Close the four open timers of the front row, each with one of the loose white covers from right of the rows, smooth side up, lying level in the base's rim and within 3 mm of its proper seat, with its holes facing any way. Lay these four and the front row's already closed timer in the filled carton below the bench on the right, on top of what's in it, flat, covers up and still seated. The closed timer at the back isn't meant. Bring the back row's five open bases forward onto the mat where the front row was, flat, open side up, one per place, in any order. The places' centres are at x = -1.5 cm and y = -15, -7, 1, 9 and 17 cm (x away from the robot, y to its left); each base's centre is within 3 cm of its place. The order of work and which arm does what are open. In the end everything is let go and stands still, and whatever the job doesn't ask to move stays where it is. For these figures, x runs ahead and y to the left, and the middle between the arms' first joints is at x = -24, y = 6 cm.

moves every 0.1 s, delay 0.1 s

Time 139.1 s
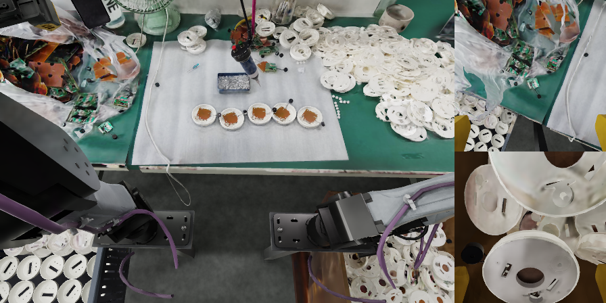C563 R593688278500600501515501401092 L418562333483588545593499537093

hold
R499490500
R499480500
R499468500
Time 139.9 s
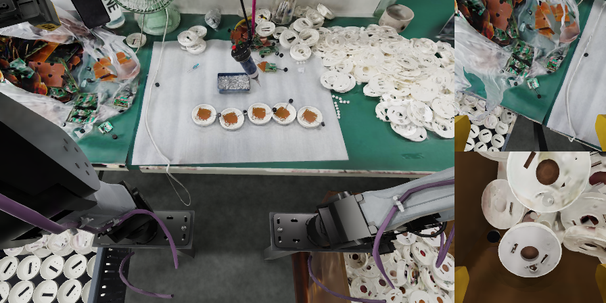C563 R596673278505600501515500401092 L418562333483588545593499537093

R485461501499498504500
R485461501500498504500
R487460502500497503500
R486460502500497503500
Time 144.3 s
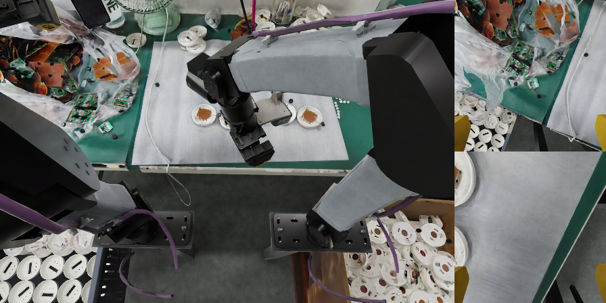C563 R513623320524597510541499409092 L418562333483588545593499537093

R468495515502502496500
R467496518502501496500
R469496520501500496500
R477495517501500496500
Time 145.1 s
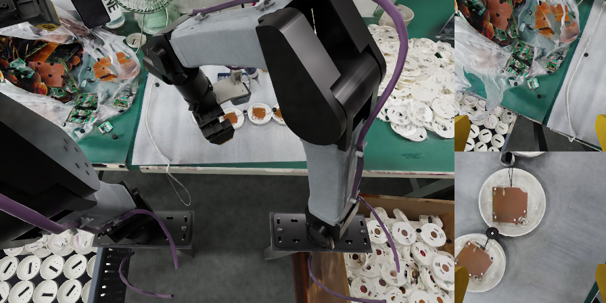C563 R492624336526596513542502409092 L418562333483588545593499537093

R490496517499499494500
R490496518500499494500
R494499515499498494500
R498500512499498494500
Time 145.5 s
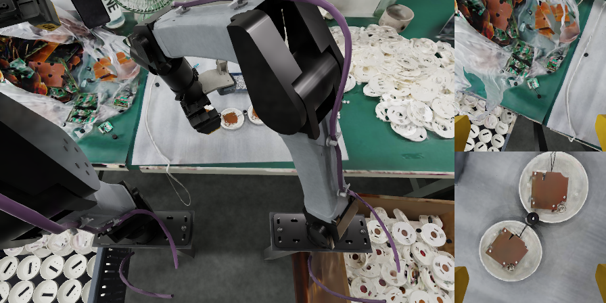C563 R486624342527595514543501410092 L418562333483588545593499537093

R498500512499499495500
R500501510499499495500
R501500508499499495500
R503499505499499496500
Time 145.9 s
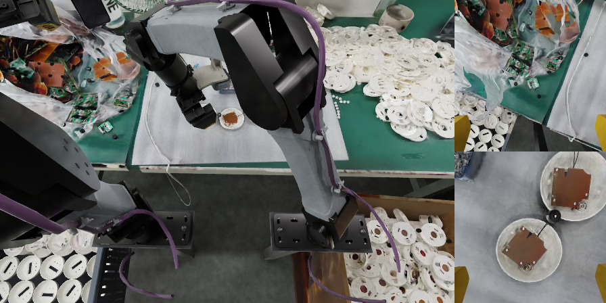C563 R484626346528595514544501410092 L418562333483588545593499537093

R504501502499499496500
R505503500499500496500
R505506500499500496500
R505508500499500496500
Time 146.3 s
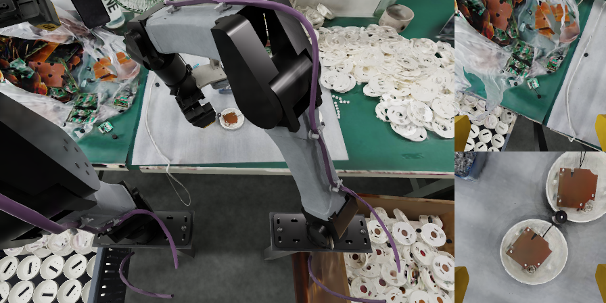C563 R484627346529595514544500410092 L418562333483588545593499537093

R504506500500500497500
R504504501
R504503501
R504503501
R504503501
R504503501
R504503500
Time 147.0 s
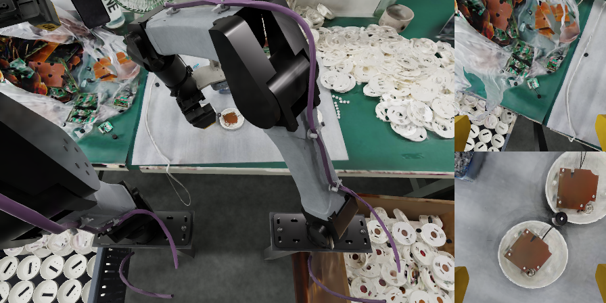C563 R484627347530594514544500410092 L418562333483588545593499537093

R503503500
R502503499
R501502499
hold
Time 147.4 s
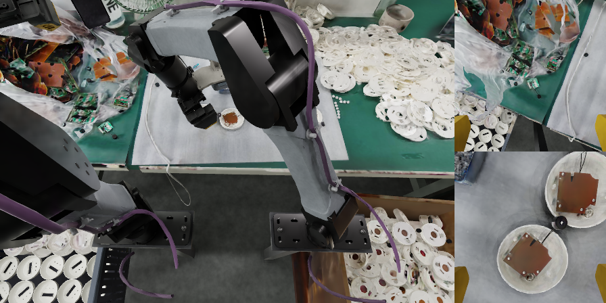C563 R485628347531594514544499410092 L418562333483588545593499537093

hold
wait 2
R500505500
R501510500
R500512501
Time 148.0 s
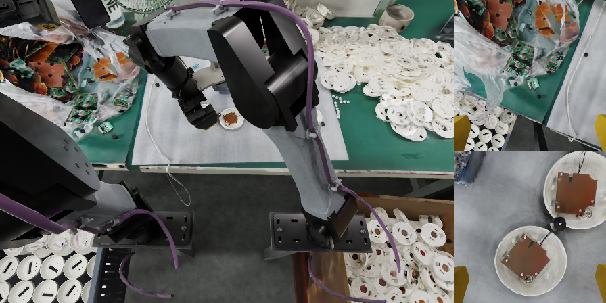C563 R485629346532594514544498410092 L418562333483588545593499537093

R499512503
R497511504
R498510504
R498510503
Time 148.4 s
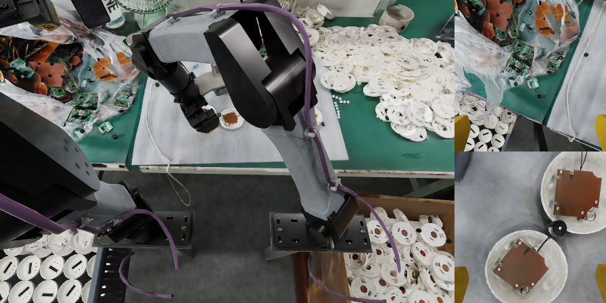C563 R486632346533594513544497410092 L418562333483588545593499537093

R498509503
R498506503
R497504504
R497502503
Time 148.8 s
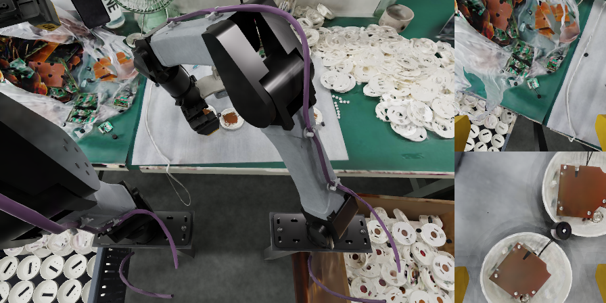C563 R486634346532594513544498410092 L418562333483588545593499537093

R498501503
R498501502
R498500502
R498500502
R499500502
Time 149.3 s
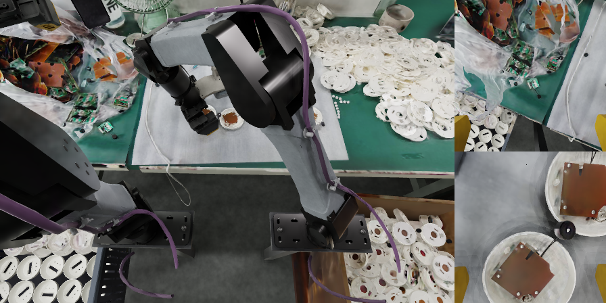C563 R485635346532594514544498410092 L418562333483588545593499537093

hold
hold
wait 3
R499500500499500500469
R499500500500500500469
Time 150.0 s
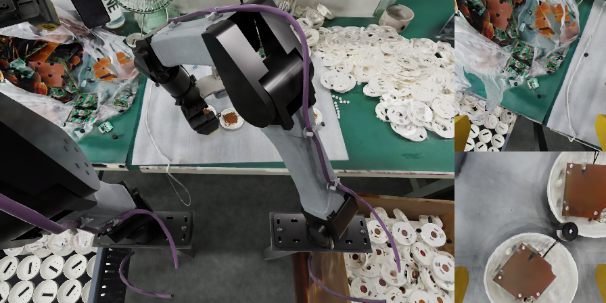C563 R486635347532594514544498410079 L418562333483588545593499537093

R499499500500500500482
R499498500
R499498500
R499498500
R498490498500500501486
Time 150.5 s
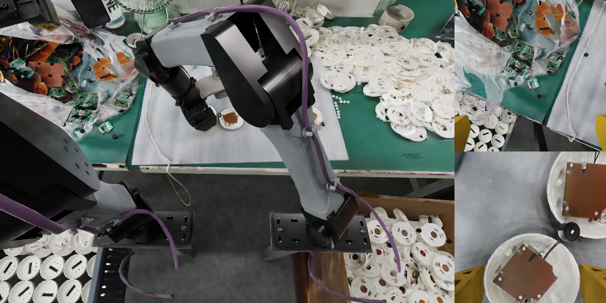C563 R486635347532594514544498410065 L418562333483588545593499537093

R497482495
R495472484500497501490
R495464471499494500490
R495466458499489500490
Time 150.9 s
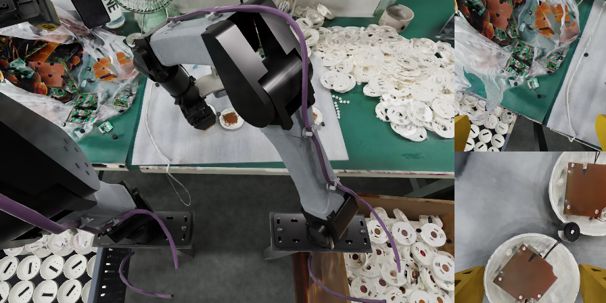C563 R485634345532594514545498411065 L418562333483588545593499537093

R495470449500486501490
R494481448499483500490
R490490458500484501490
R486495469500485502490
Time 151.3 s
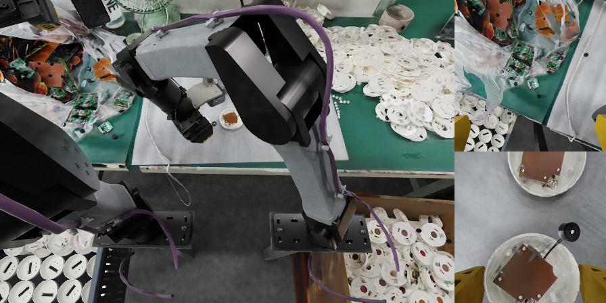C563 R482628330531593518559496420065 L418562333483588545593499537093

R489501482501491503490
R491502492502495504490
R494504498502498504490
R496505498502499503490
